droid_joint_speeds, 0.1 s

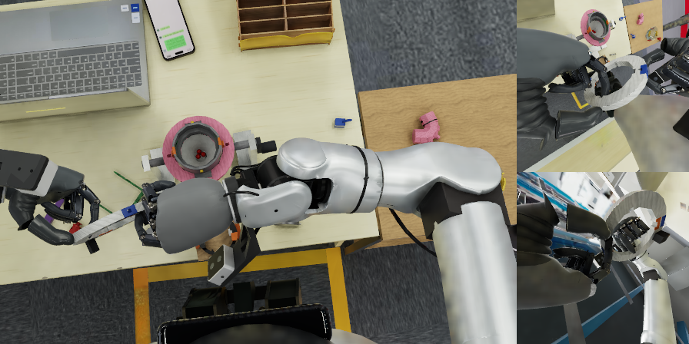R joints -68 -13 76 -107 76 -1 -20, 261 93 419, 38 78 -49, -40 62 67, 11, tips 64 100 105, 64 117 141, 46 91 76, 21 106 83, 1 113 79. L joints -62 51 -67 -99 72 -61 21, 248 187 426, -93 -33 -15, -36 78 52, 16, tips 58 -113 91, 56 -133 123, 32 -104 59, 13 -114 66, -8 -116 61. Camera 140 -43 1233, 20 -2 -98, -12 -99 0

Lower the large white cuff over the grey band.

[0.00, 0.00, 0.00, 0.00, 0.00, 0.00, 0.00, 1.00, 0.000, 0.000, 0.000, 0.000, 0.000, 0.000, 0.000, 0.000, 0.000, 0.000, 0.000, 0.000, 0.000, 0.000, 0.000, 0.00, 0.00, 0.00, 0.00, 0.00, 0.00, 0.00, 0.77, 0.000, 0.000, 0.000, 0.000, 0.000, 0.000, 0.000, 0.000, 0.000, 0.000, 0.000, 0.000, 0.000, 0.000, 0.000]
